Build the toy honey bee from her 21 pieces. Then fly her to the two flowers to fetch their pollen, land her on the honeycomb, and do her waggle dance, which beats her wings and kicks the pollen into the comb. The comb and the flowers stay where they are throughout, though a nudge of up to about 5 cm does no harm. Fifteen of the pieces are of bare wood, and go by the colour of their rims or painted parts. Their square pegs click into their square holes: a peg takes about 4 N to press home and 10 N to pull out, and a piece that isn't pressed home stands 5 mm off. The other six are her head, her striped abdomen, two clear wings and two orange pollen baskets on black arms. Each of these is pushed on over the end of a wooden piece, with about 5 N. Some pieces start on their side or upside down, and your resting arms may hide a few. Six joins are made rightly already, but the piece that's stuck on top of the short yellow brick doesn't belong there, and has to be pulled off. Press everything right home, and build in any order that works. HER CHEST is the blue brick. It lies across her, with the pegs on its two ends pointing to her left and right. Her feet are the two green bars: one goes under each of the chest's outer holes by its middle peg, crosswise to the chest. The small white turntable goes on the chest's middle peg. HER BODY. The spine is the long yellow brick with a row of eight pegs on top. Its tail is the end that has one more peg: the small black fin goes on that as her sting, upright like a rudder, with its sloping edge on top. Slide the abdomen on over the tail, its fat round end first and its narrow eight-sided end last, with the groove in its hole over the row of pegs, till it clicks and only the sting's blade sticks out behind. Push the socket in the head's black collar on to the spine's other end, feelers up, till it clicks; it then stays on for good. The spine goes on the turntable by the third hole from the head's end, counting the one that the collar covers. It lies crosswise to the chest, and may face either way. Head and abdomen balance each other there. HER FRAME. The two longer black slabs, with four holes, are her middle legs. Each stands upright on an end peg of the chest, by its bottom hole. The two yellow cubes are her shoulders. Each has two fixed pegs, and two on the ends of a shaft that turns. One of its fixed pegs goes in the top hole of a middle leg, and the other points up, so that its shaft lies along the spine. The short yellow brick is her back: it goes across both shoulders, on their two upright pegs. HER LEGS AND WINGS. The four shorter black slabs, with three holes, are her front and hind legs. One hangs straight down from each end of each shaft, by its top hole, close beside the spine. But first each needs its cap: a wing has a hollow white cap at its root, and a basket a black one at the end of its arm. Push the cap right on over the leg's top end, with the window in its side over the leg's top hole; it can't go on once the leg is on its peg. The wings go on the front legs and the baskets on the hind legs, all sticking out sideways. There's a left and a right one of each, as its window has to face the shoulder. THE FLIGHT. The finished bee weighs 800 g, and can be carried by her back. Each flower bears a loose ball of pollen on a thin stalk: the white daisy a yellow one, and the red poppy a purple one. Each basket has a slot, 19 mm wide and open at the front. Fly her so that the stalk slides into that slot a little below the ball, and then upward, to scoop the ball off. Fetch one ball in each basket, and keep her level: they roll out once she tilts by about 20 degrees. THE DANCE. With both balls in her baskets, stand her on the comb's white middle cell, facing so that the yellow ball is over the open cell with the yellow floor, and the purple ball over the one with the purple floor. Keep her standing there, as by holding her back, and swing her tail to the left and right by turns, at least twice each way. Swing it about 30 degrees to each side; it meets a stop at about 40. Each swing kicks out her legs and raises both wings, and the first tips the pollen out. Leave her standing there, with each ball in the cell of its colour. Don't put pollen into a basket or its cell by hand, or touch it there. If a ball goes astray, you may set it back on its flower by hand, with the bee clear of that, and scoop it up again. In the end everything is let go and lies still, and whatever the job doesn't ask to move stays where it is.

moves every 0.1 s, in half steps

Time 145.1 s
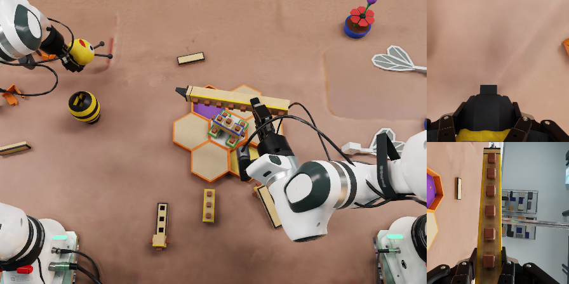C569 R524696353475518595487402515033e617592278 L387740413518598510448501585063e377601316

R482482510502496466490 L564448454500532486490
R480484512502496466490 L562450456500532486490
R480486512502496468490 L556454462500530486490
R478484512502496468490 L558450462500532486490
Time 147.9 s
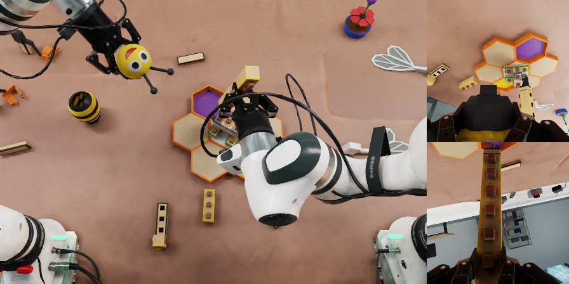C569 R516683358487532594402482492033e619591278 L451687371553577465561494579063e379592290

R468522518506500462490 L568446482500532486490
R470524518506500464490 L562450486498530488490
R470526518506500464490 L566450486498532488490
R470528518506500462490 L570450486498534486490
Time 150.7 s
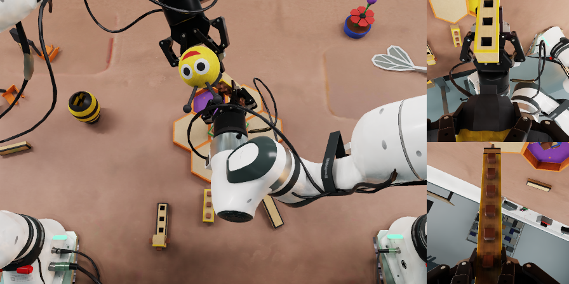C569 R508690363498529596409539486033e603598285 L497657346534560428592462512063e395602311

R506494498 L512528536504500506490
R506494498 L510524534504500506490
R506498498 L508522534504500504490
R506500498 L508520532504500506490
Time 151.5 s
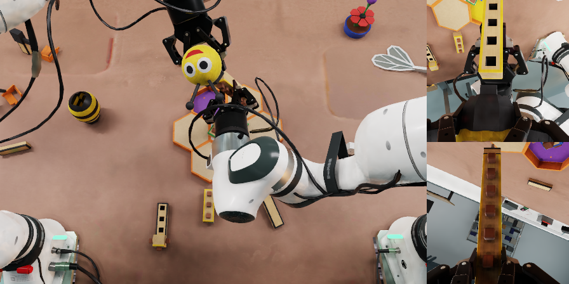C569 R508689362498529596409539487033e604597284 L498661350533562429592463511063e397604314

L504496504
L500494500
L496494496
L496496496
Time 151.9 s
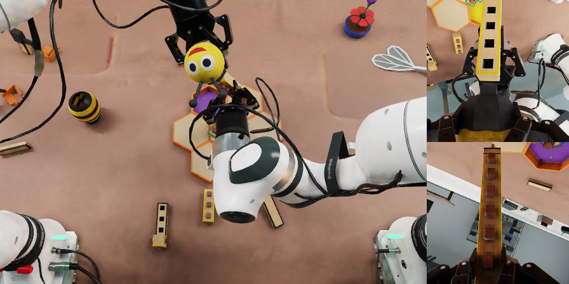C569 R509689362498529596409539486033e604597284 L499661351533562429593464512063e397605315

L494498496
L494498496
L494498496
L494498496
L494498496
L494500496
L494500496
L494502496
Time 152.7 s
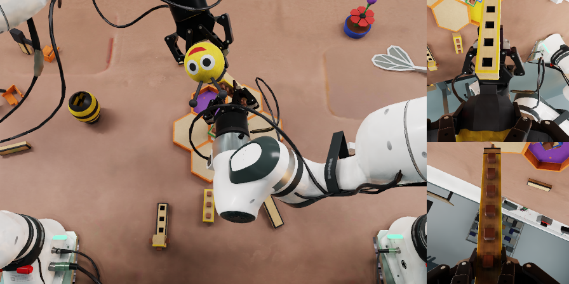C569 R509689362498530596409539486033e604597284 L499660351533563429593464512063e397605315

L494502496
L494502496
L496502498
hold
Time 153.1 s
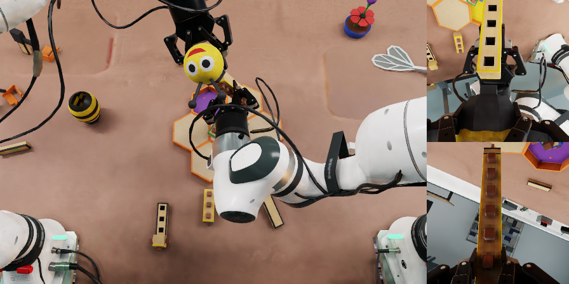C569 R509689362498530596409539486033e604597284 L499660350533563429593465512063e397605315

hold
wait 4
L502508506498496496490
L506518510496490492490
L508520512496490492490
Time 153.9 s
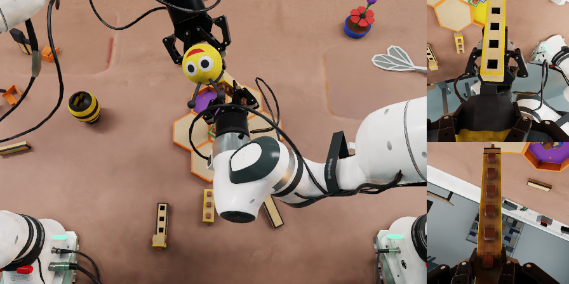C569 R509689362498530596409539486033e604597284 L498662351534562429593465514063e397605315

L512518510496492492490
L514512504498496492490
L518506504498496490490
L520504502498498490490
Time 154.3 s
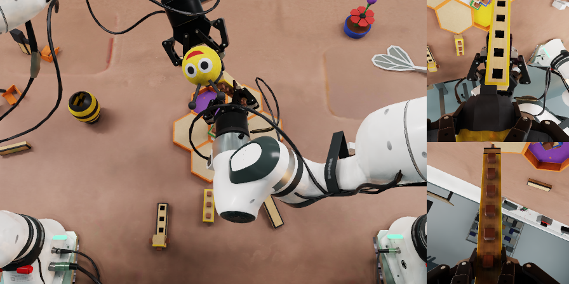C569 R509689362498530596409539486033e604597284 L498665352535562430593466516063e396605315

L520504500498498490490
L522504498498498490490
L522504498498498490490
L522504496498498492490
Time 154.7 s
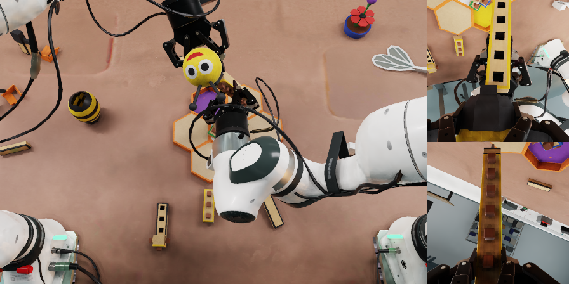C569 R509689362498530596409539486033e604597284 L498666352535562430592465516063e396605315

L524504494498498492490
L524502494498498492490
L524500494498498490490
L524500494498498490490
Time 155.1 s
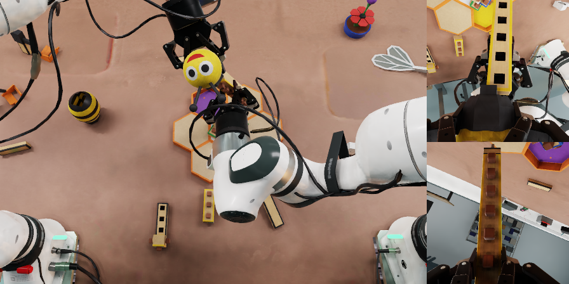C569 R509689362498530596409539486033e604597284 L498667352535562430592466516063e396605315

L524500496500498490490
L524500496500500492490
L524498496500500492490
L524498496500500492490
L524498496500500492490
L524500498500498492490
L524500498500498492490
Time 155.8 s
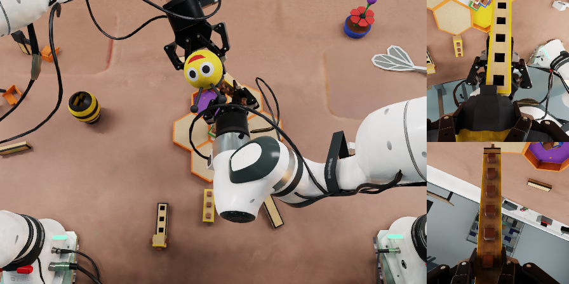C569 R509689362498530596409539486033e604597284 L498668352536562430592465516063e396605315

L524502498498500492490
L524502498498500492490
L524504500498500492490
L524506500498500492490
L524504500498500492490
L524504500498500492490
L524504500498500492490
L524504500498500492490
L524504500498500492490
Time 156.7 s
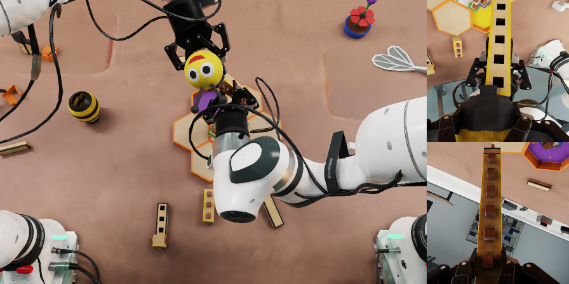C569 R508689362498530596409539486033e604597284 L499668352536562430592465516063e396605315

L524504500498500492490
L522504498
L518504498
R496498500 L514504498
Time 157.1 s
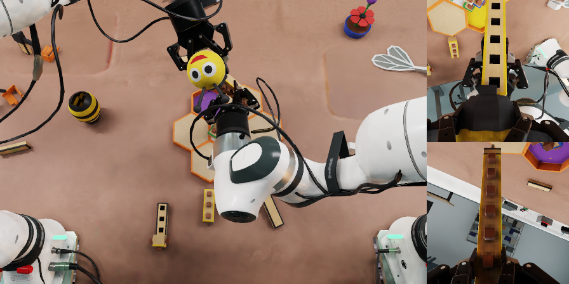C569 R509690362498530595409538486033e604597284 L500668352538560430591462517063e396605315

R494496500 L510502498
R494494500 L510500498
R492492500 L510500498
R494492500 L510500498
R494492500 L506494500502500500490
R494492500 L502486500504502500490
R494492500 L500484502
R494492500 L500480502
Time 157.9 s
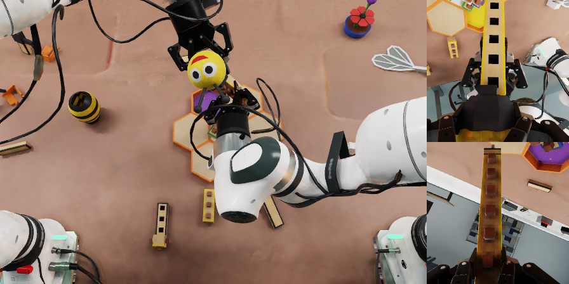C569 R509690362498530595409538486033e604597284 L501668352538560430591462516063e397605315

R494494500 L498482502
R494494500 L496484502
R498496500 L496486502
L494486502
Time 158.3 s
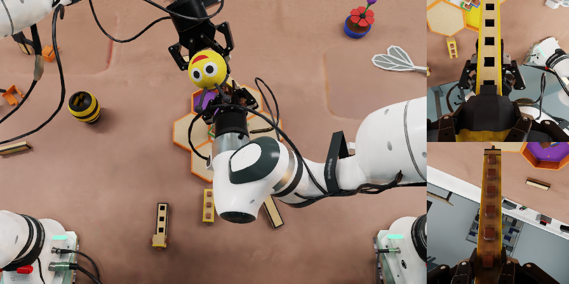C569 R508689362497529596408538486033e604597284 L501668352538560430591461516063e397605315

R504502502 L494486502
R504502502 L494486502
R502502502 L494488502
R502504500 L494490500
R502504498 L494494500
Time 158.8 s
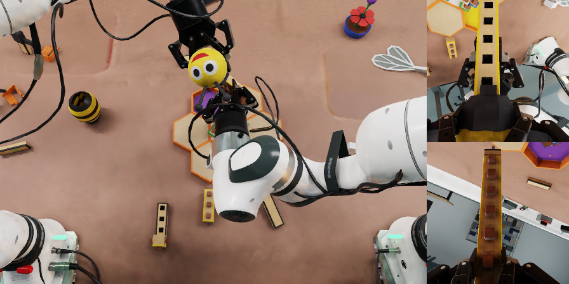C569 R508688362498529596409539486033e604597284 L501666352538560430591460515063e397605315

R502506498 L492498500
R502506498 L492504502
R502506498 L490506502
R502506498 L492506502
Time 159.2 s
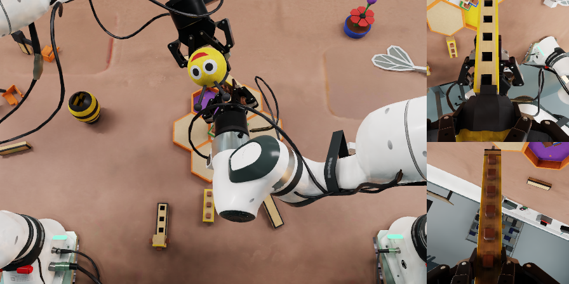C569 R508688362498529596409539486033e604597284 L501665352538561430591461515063e397605315

R502506498 L494506502
R502506498 L496506502
R502506498 L498506500
R502506498 L498504500
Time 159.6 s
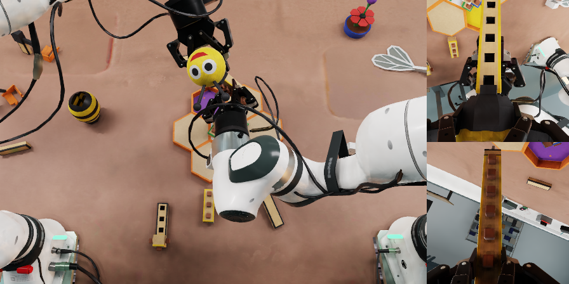C569 R508688362498529596409539486033e604597284 L500666352538561430591462515063e397605315

R502506498
R502506498
R502504498
R502502498
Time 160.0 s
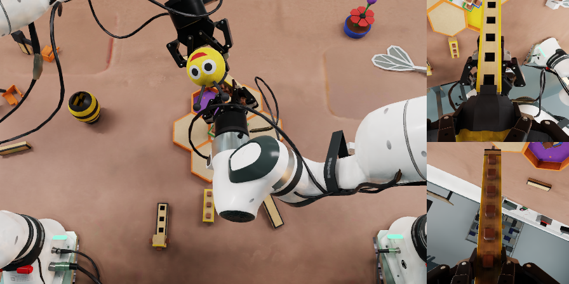C569 R508689362498529596409539486033e604597284 L500666352537561430591462515063e397605315

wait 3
L502502498
L502504498502500500490
L502504498
L502504498
L502502500
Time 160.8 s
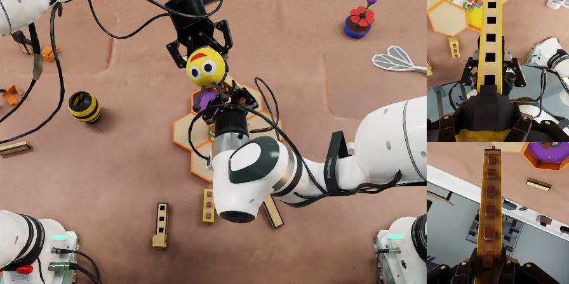C569 R508689362498529596409539486033e604597284 L500666352537561430591462515063e397605315

L504502500
L504504500
L504504502
L502504502
L502504502
L502504502
L502504502
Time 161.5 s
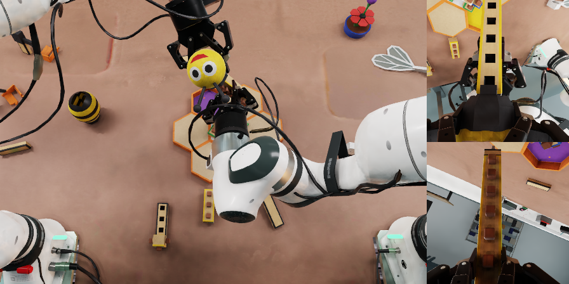C569 R508689362498529596409539486033e604597284 L500667352537562430591462515063e397605315

L502504502
L502504502
L502504502
L502504502
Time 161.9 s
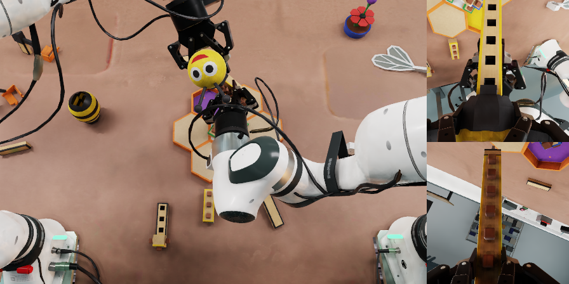C569 R508689362498529596409539486033e604597284 L501667352537562431591462515063e397605315

L502506502
L504508502
L504508502
L502506502
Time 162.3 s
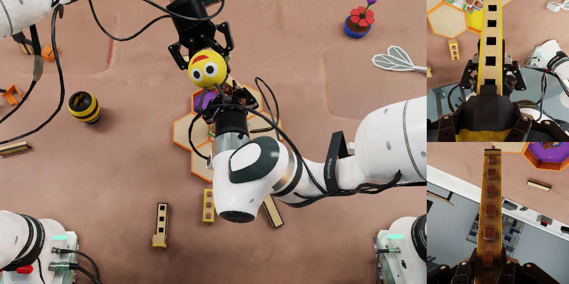C569 R508689362498529596409539486033e604597284 L501668352537562431591462515063e397605315

L502504504
L502504504
L502504504
L502504504
L502504504
L502504504
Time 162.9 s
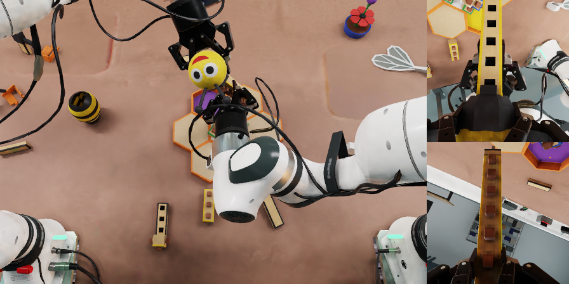C569 R508689362498529596409539486033e604597284 L501668352537562431591462515063e397605315

L502502504
L502502504
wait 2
R500500502 L502504504502502502490
R500504504 L502508506506506502490
R500504502 L504516508506506502490
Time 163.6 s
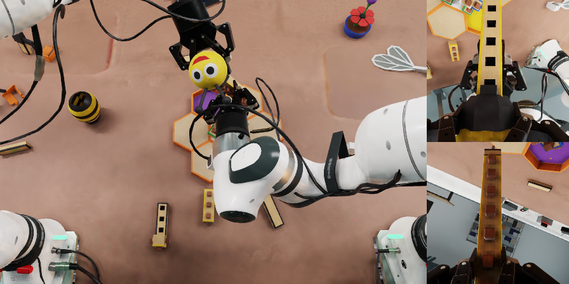C569 R509689362498530596409539486033e604597284 L501668352537562431591462514063e397605315

L506524510504504502490
R488484496502498504490 L508538512506504504490
R478462492504498506490 L510554516508504504490
R472450490506496506490 L510558518504502508490
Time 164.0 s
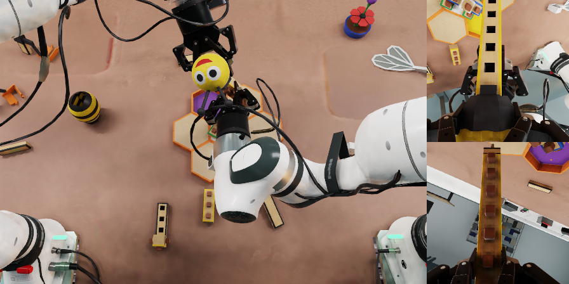C569 R509690362498530595409539486033e604597284 L503672353535564432592462511063e399607316

R470442490506496506490 L508554516496500508490
R472444494508496504490 L504540514492498502490
R470442496508494504490 L504536514492496498490
R470440496508494504490 L502536514496494496490
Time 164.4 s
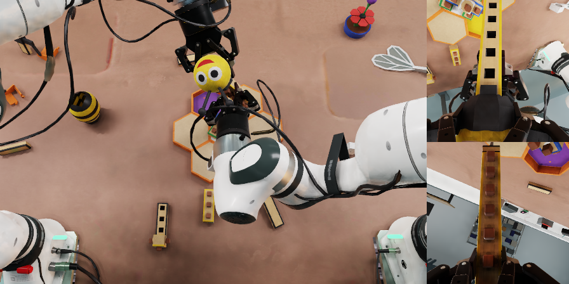C569 R510690361499531595409538487033e604597284 L503674353534563430592462511063e400608318

R468438496508494506490 L502536514502496494490
R472450498508494504490 L500524510502496498490
R476460500506496504490 L498514506502498502490
R478460502506496504490 L498514506
R480468502506496502490 L496506504
R484476504506496502490 L494500504
R486482506 L494496502
R488486506504498500490 L492490500504498502490
R492492508 L492486500
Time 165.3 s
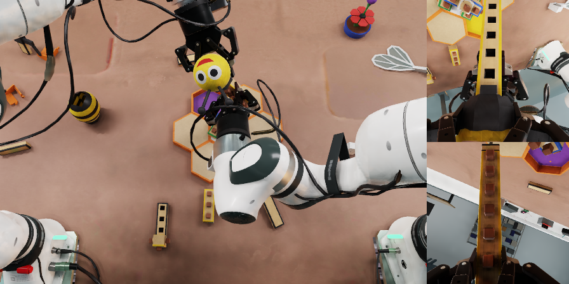C569 R510690362499531595409538487033e604597284 L503673354535563430592461511063e400608318

R494498508 L490482498
R496504508 L490480498
R496506508 L490482496
R496508508 L490482496
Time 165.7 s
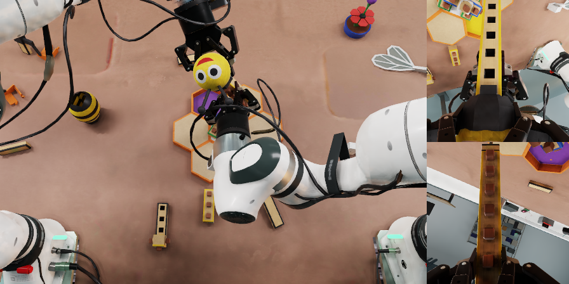C569 R510689362499530595408538487033e604597284 L503673354535563431591461511063e399608318

R496510508 L490484496
R496510508 L490484496
R496510508 L490484496
R496512506 L490486496
R498512504 L492488496
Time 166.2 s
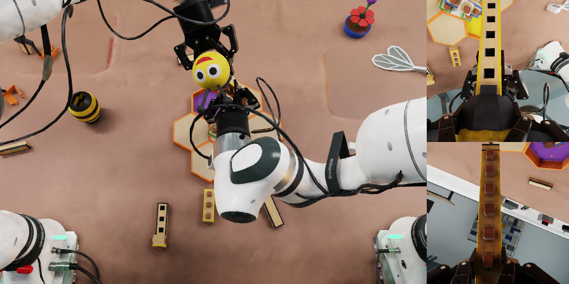C569 R509689362498528596408538487033e604597284 L503672354535564431592461510063e399608317

R500516502 L492490494
R502518500 L494492494
R502518500 L494492492
R502518500 L496494492
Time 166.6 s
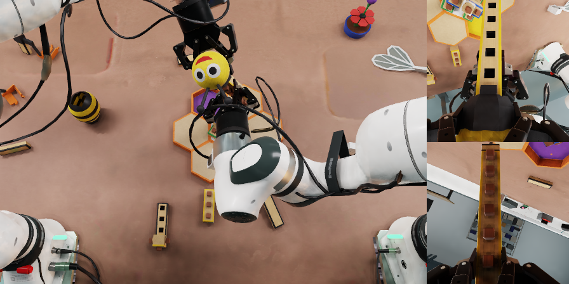C569 R509688363497528596409538486033e604597284 L502672354535564432592462511063e399607317

R504518500 L496492494
R504516502 L496492494
R504514502 L498490496
R504514502 L498488496
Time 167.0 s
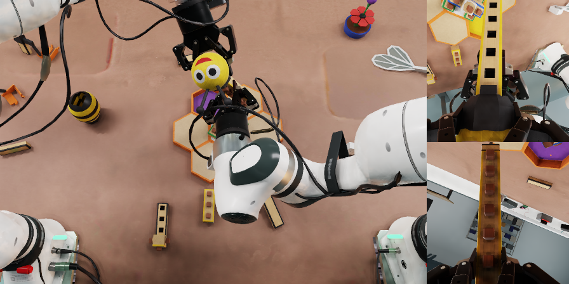C569 R508689362497528596409538486033e604597284 L502672354535564432592463511063e399607317

R506514502 L498490496
R506516504 L500490498
R506516504 L500492498
R508518504494502498490 L500494498
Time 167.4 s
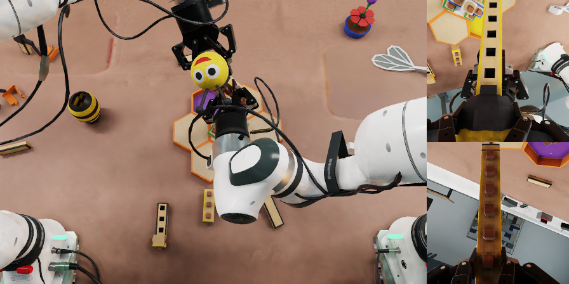C569 R508688362497527596409538486033e604597284 L502671354535565432592463511063e398606316

R508520502494502498490 L502494498
R508520502494502498490 L502494498
R508520502494502498490 L502494498
R502506500 L504512506488494496490
R496492496496502500490 L508528514476488494490
R498492496 L510530512480488490490
R498494498 L514530510488490486490
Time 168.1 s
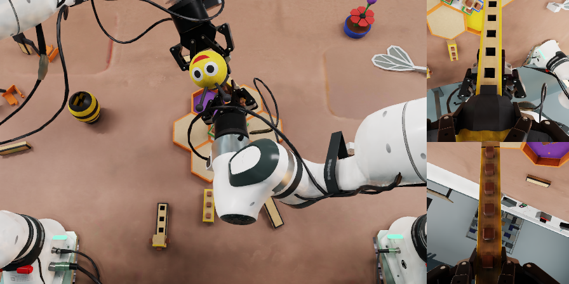C569 R507688362496527596409538486033e604597284 L501671354539559429591461517063e397607317

R500492500 L518530508502496490490
R502490502 L524528508514500494490
R502488502 L524526510520504502490
R500488500 L522526510522506510490
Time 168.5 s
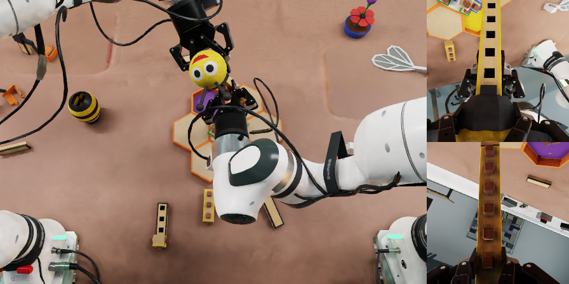C569 R508688362497527596409538486033e604597284 L501671354540559430590460517063e397606317

R498490498 L520526512516508514490
R500492498 L518526514508506518490
R500492498 L516528516498502512490
R502496498 L514532516488500508490
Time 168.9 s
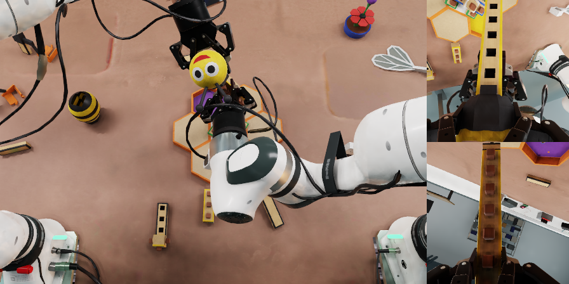C569 R507687362498528596408537487033e604597284 L501670354536564432592464515063e398606316

R506500498 L518532514492500498490
R506504500 L520532512498500492490
R496482496502496500490 L522544514494498492490
R486464492504496502490 L524560516488496490490
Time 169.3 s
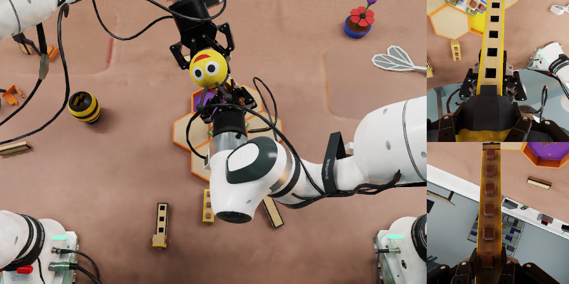C569 R507687362499529596409538487033e604597284 L501670354536561430592465517063e398607317

R482452490504494504490 L526570518494496488490
R476438488506494506490 L530582520502496484490
R476436490508494508490 L530580520510500494490
R476434492510494508490 L528578520518504504490
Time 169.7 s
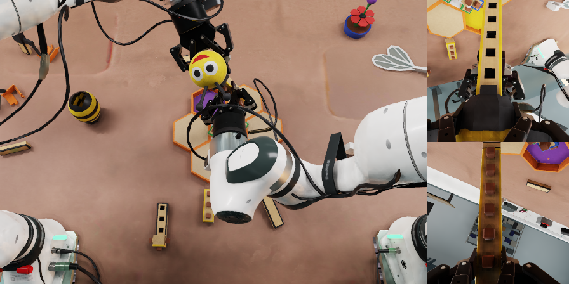C569 R508689361499531595409539486033e604597284 L501671354539558428590461518063e397607318

R474432494510494508490 L528576520512504510490
R474432494510494508490 L528574520506504514490
R480446496510494506490 L524562518506500508490
R488458500508496504490 L522550516506498502490
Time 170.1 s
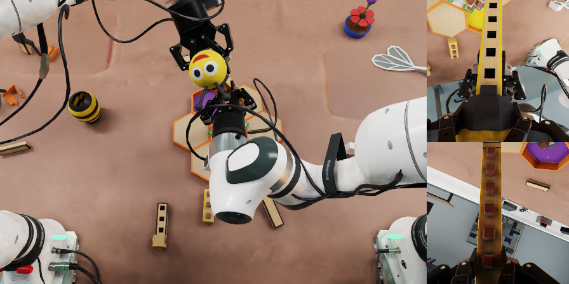C569 R507688361499531595409538486033e604597284 L501671354537559428591463517063e398607318

R490464502508496504490 L524554518506498500490
R494478502506496502490 L522548516506498500490
R498486504506498502490 L520542514508498500490
R500492506 L518536514508498500490
R504498506504498500490 L518532512508500500490
R506506508 L516528512508500500490
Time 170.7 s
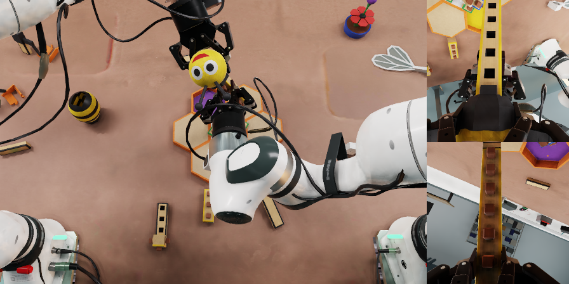C569 R507687361499530595409538486033e604597284 L501670354538559429591462517063e398607317

R508512508 L516524512508500500490
R512518508 L514520510508500500490
R512522510502500498490 L514518510506500500490
R512524510 L514520510506500500490
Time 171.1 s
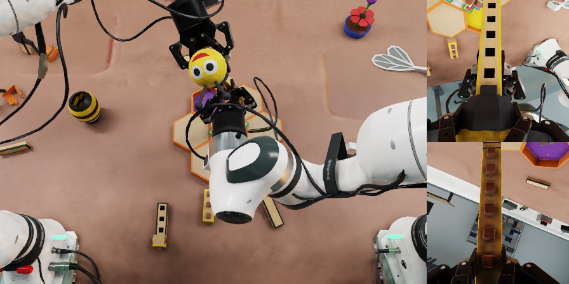C569 R507686361499530595408538487033e604597284 L501669354538559429591462517063e397607317

R512524508 L514520510506500500490
R512524508 L514520510506500500490
R512524508 L514520510506500500490
R512524508 L514520510506500500490
R512524508 L514520510506500500490
R512524508 L512520508
R508522504 L510518504
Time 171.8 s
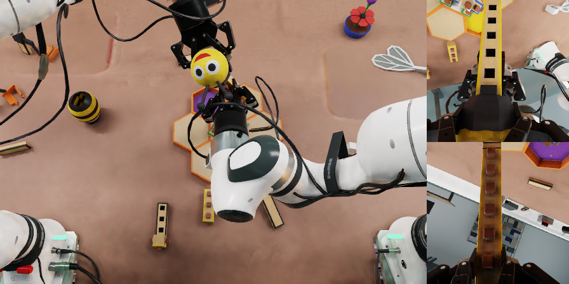C569 R508687362499530595409539487033e605597284 L502670354538561431591462516063e398607317

R504520502 L506514502
R500516500 L502510502
R498510500 L500504502
R496504500
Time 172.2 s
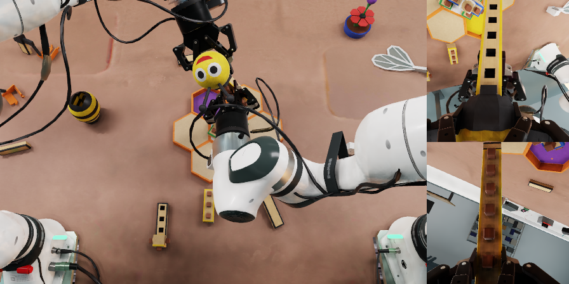C569 R509689362499530596409539487033e604597284 L503673355538561431591462516063e398607318

L500496502
L500494502
L500494502
R490484496 L500502506486494496490
R484468494502498502490 L500510508472486492490
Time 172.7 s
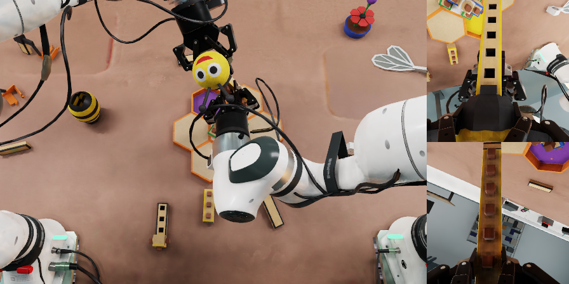C569 R509690362499530596409539487033e604597285 L503673355538561430591462516063e398608318

R484468494 L502510506476486488490
R484470494 L504512504484488484490
R484470494 L508512502500492490490
R484468494 L510510500510496494490
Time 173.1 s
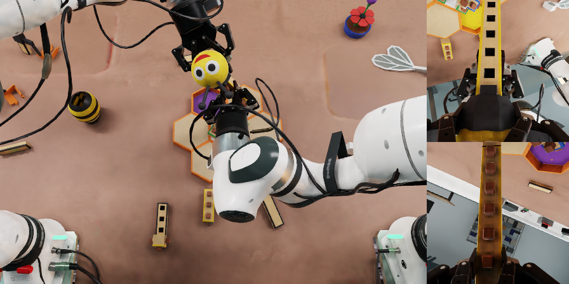C569 R509690362499530595409540487033e604597285 L502673355542555428589459520063e398608319

R484466494 L512508504514498504490
R484466492 L512508506516500510490
R484468492 L508508508510500516490
R486470492 L508510510502500518490
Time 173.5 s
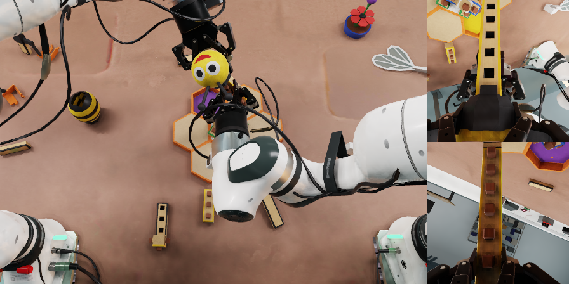C569 R509689363499529596409539487033e604597285 L502672355539560430591461516063e398608318

R486472490 L504512510490496512490
R488476490 L504516510482494506490
R494482490 L508518506486492498490
R498486494 L512518506494490492490
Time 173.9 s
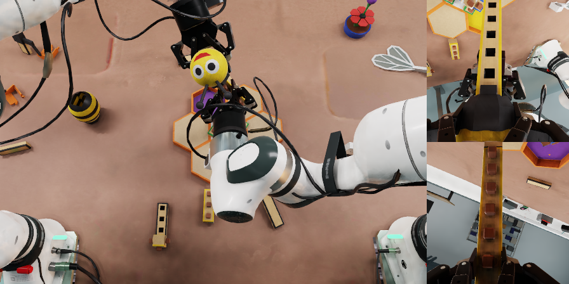C569 R507688362498529596409538487033e604597284 L501671355537559428592464517063e398609319

R490468494502498502490 L518538510490488492490
R482448490504496504490 L524560512484486492490
R476434488506496504490 L526574514490486490490
R470420488506494506490 L528588516498488488490
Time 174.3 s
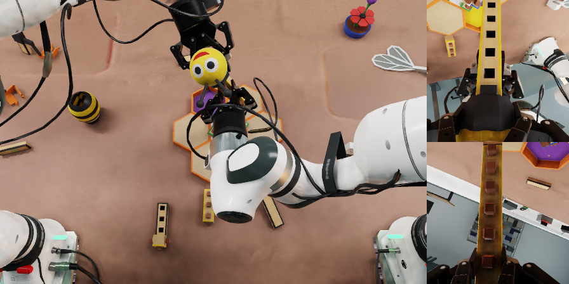C569 R507688362498530595409538487033e604597284 L501671355539555427590462520063e398609320

R468418488508494506490 L528586516508492496490
R468418492508494506490 L530584516514496506490
R468416492510494506490 L530582516508496510490
R466414492510494506490 L528580516502496514490
